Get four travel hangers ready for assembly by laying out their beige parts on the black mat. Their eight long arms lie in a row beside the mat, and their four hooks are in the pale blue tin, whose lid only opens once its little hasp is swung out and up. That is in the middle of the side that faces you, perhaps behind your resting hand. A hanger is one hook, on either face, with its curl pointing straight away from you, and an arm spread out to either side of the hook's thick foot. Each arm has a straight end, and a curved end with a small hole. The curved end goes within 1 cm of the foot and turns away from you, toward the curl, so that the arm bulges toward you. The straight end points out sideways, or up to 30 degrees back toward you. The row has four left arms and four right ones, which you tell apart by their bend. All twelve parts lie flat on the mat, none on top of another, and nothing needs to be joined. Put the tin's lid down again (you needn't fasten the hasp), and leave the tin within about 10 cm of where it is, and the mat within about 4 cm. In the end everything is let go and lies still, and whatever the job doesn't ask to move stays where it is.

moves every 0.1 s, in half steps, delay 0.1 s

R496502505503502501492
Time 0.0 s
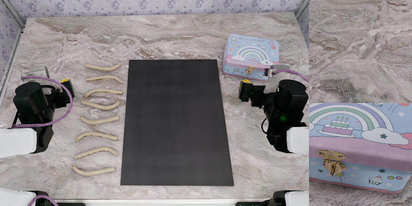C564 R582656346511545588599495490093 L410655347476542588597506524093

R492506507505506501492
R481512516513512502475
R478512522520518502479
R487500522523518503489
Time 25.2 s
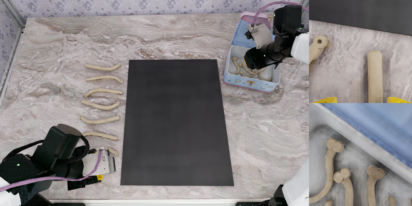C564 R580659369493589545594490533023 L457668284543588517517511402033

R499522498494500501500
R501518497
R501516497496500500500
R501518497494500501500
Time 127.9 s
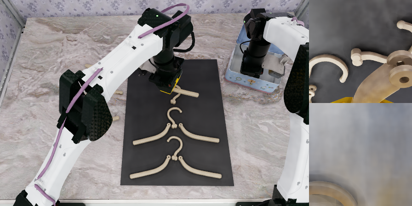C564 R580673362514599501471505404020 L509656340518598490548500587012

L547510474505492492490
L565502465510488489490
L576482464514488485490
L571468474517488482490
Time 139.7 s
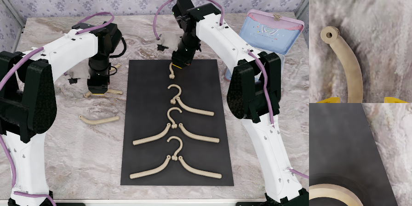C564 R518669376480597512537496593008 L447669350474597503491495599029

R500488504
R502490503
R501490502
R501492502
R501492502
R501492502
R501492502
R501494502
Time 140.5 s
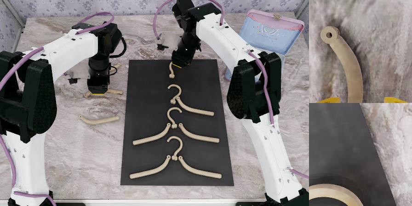C564 R518668376480597513537496593008 L447669350474597503491495599029

R501496502
hold
R502504499
R502504499
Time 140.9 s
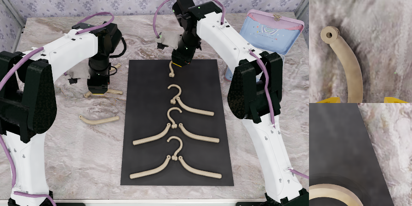C564 R518667376480597513537495593008 L447669350474597503491495599029

R502504499
R502504499
R503504498
R503504498
R502504499
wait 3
R502514499499500498493
R503526498496500498493
R504534495493500497493
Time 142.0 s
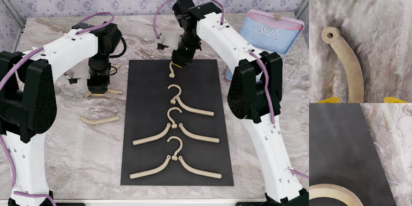C564 R518668375480597513537496593008 L447669350474597503491495599029

R504536495493500497493
R503542493493500497493
R503546493492500495493
R504538495493500497514
R502524499496500498514
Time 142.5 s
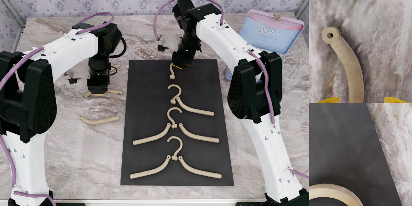C564 R518669375481597511537496593008 L447669350474597503491495599029

R501516502499500498511
R499508503
R500496504503500501500
R499484505505500501500
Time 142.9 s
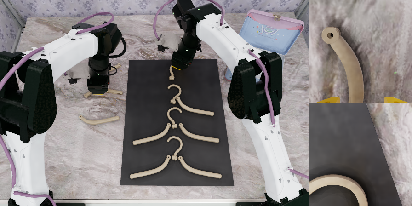C564 R518669375481597511537496593020 L447669350474597503491495599029

R495456510511500503500
R493428511516502504500
R482428509522510501505
R472440500521518497505
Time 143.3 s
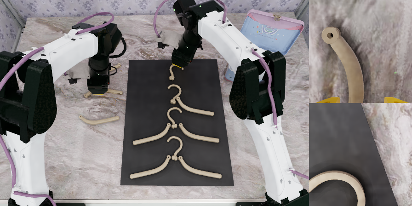C564 R518661375479596516538493592022 L447669350474597503491495599029

R458472488521528492508
R449500484519536489505
R459514490517536490505
R474510504518532491500
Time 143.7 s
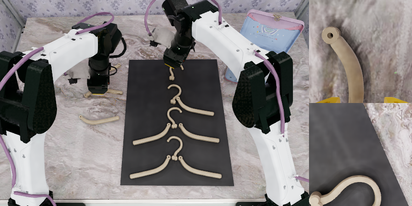C564 R511658370484596523545486588030 L447669350474597503491495599029

R494500517511568510500
R506490525504606526500
R507486526499634540500
R506488522494648548500
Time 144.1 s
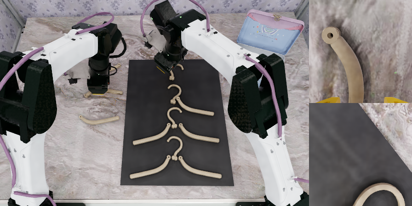C564 R508660369489596527570488570032 L447669350474597503491495599029

R506506517495612534500
R507520515497574518500
R508530514499540505500
R507532512500522500500
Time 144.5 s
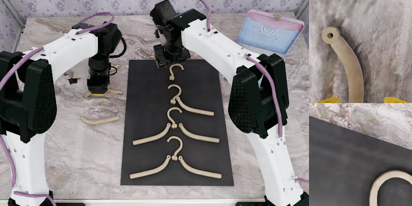C564 R508659369489595528596503528032 L447669350474597503491495599029

R509538511500514496500
R511544510499508494500
R511548510498506492500
R511554510498506492500
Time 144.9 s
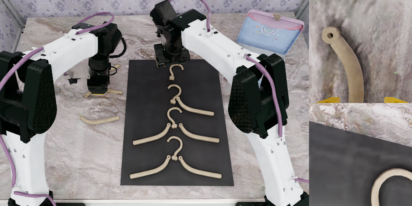C564 R508660369489595529597505523032 L447669350474597503491495599029

R510560508495506491500
R511566507494506490500
R511566507494504490500
R511562507495504491500
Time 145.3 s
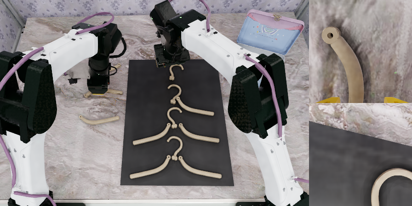C564 R508660369489595528597505522032 L447669350474597503491495599029

R510556508497504490500
R510552508498504492500
R510552508498504492500
R510554508498504492500
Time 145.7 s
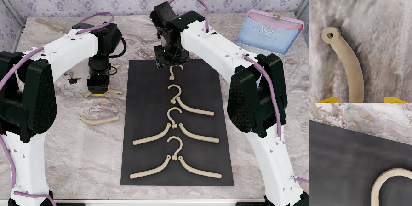C564 R508661369489595528597505522032 L447669350474597503491495599029

R511550507498504492500
R509538504496504493500
R507516503
R503498505
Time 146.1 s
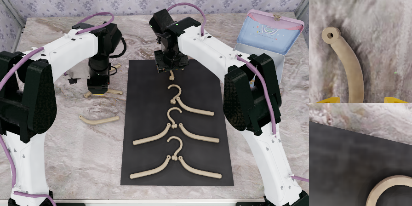C564 R509669369494597525598501521032 L447669350474597503491495599029

R501488506
R499486505
R499486505
R498486504
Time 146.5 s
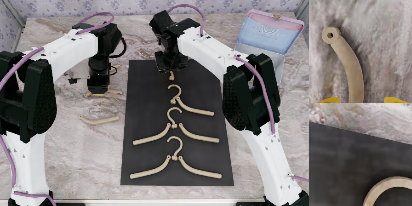C564 R509669369494597525598501520032 L447669350474597503491495599029

R498488504
R500492500
R499494498
R501498497
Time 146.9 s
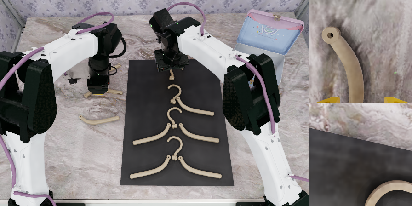C564 R509668370493596527598501520032 L447669350474597503491495599029

R501498497
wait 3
R504500495500502500500
R509498492500504500500
R512500488500508500500
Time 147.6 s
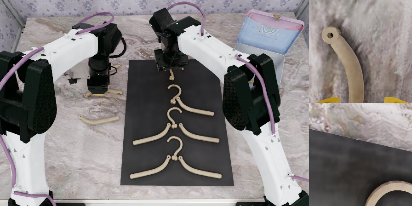C564 R509668370493596527598501519032 L447669350474597503491495599029

R517500482500510500500
R513490490503508501500
R505476501507506503500
R499464510510502505500
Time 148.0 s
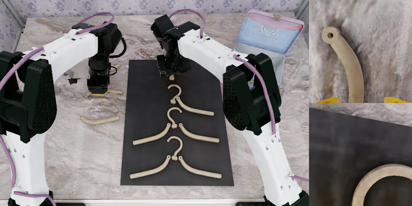C564 R511672367496597522599500516032 L447669350474597503491495599029

R499466510510502505500
R499466510510502505500
R498466508509500504500
R499486505505500501500
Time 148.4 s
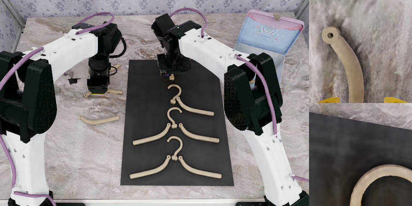C564 R512671367496597524599501515032 L447669350474597503491495599029

R500512500502500499500
R504532495495500496500
R505540490492500495500
R504540491492500495500
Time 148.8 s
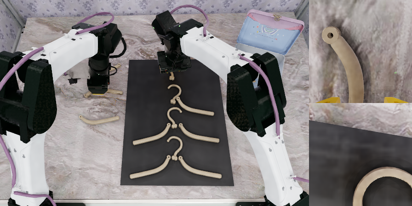C564 R511669368495596526599501515032 L447669350474597503491495599029

R504544491491500493500
R505550490490500495500
R507554489489500493500
R506560487489500493500
R506564487489500493500
R508570486486500492500
R509574483486500492500
R509574483486500492500
R507570484486500492500
R506560487489500493468
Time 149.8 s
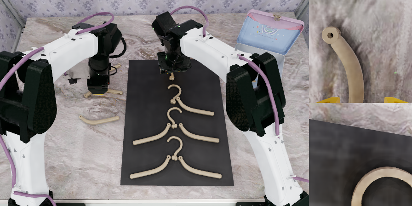C564 R511670368495597526599501515032 L447669350474597503491495599029

R505550490490500495468
R504540491492498495488
R503534493492498495500
R501522495496500498500
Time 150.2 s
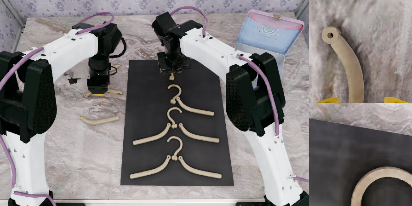C564 R512670368495597526599501515000 L447669350474597503491495599029

R501508497499500498500
R498480501503496501500
R496454505509494504500
R493444504512482504500
R491444505511472503500
R490464503507458500500
R490488499503450498500
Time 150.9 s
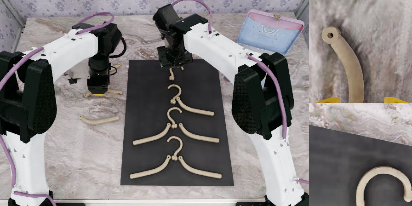C564 R511661369492595531598501520000 L447669350474597503491495599029

R486500497502444499500
R483496494503442501500
R480494494502440503500
R477492493502438503500
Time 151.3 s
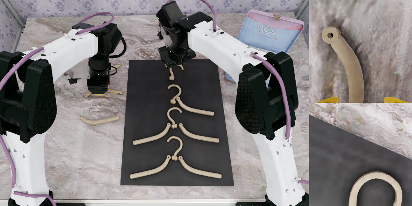C564 R512660370489594531591498541000 L447669350474597503491495599029

R479508492499448503500
R479524489495458503500
R481532488492468502500
R481536488492474502500
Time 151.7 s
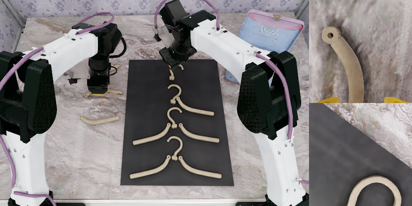C564 R511659370484594529581496558000 L447669350474597503491495599029

R484542489490482503500
R487548489488486503500
R488554488488488503500
R488558488487490501500
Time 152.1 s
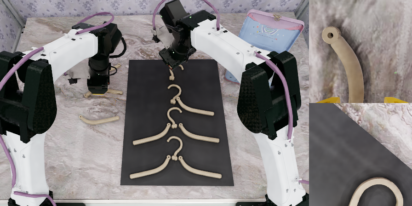C564 R511659369483594528578496563000 L447669350474597503491495599029

R488564488485490502500
R487566487485492502500
R487564487485492502500
R488562488487492501500
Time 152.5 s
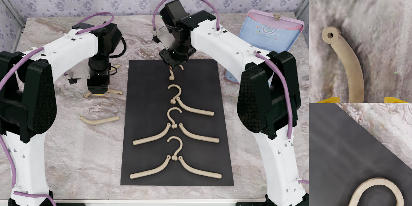C564 R511660369483594528578496563000 L447669350474597503491495599029

R488560488487492501500
R488560488487492501500
R488560488487492501500
R491552489487492501500
R492532491492494502500
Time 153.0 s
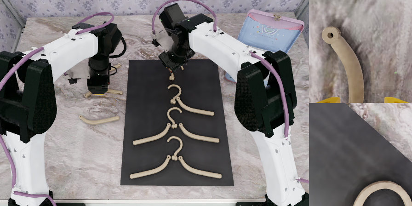C564 R510665369482596524576498564000 L447669350474597503491495599029

R493506497
R496492500
R498492501
R501494502
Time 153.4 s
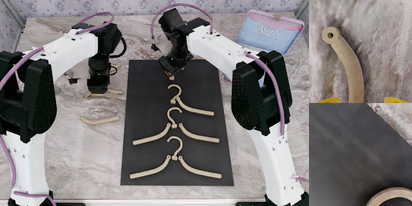C564 R509668368481596521575501566000 L447669350474597503491495599029

R501494502
R501494502
R501494502
R501494502
R501494502
R501494502
R501494502
R501494502
R504492500500508500514
R508492498499514498507
R515488493499528498509
R522482489498540497500
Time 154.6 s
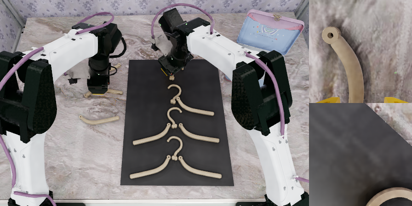C564 R509669368481596521576501565009 L447669350474597503491495599029

R527478484497550495513
R528468488499552494509
R525468487500546493505
R526472485499542494508
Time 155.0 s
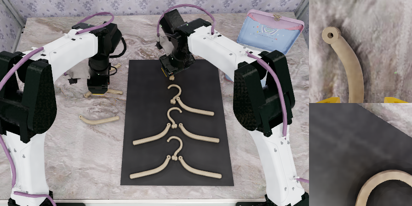C564 R512668367485596522587503548020 L447669350474597503491495599029

R528476481498540492508
R529478478495540491505
R525480480497532490500
R523480479497528490500
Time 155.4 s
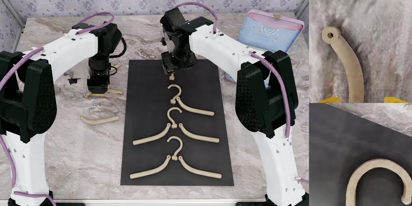C564 R514666367488597523594504533028 L447669350474597503491495599029

R521478480498526492500
R517478482499520491500
R514478485500514493500
R512480486500508493500
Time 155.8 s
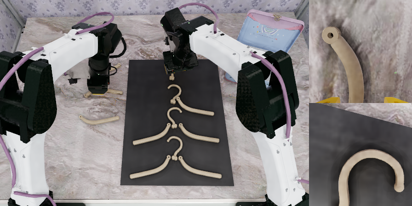C564 R515666366491597523597504523028 L447669350474597503491495599029

R511482487499506491500
R511482487499504491500
R511482487501504490500
R505482490503504493500
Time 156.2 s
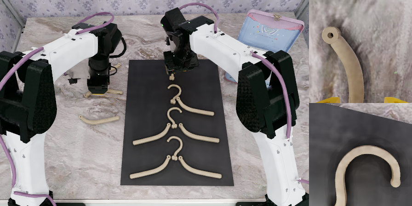C564 R516666365493597522598503521028 L447669350474597503491495599029

R503484493
R501494495
R502506496
R504514495
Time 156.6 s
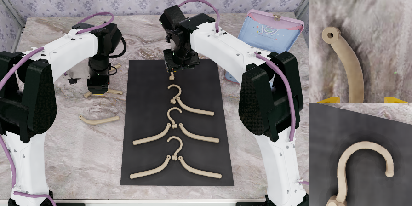C564 R516662365494597525598500520028 L447669350474597503491495599029

R502512496
R501510497
R498506501
R498504501
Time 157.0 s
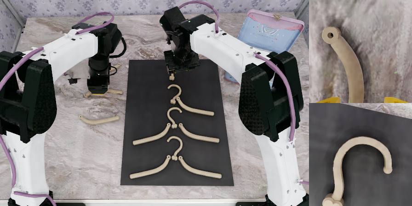C564 R517663364495597524598500520028 L447669350474597503491495599029

R498504501
R498504501
R498504501
R498504501
R498504501
R498504501
R498504501
R498504501
R492500507498496501500
R488496512
R475486524497490502500
R465484528495486503500
R473494516494486501500
R480520498486486499500
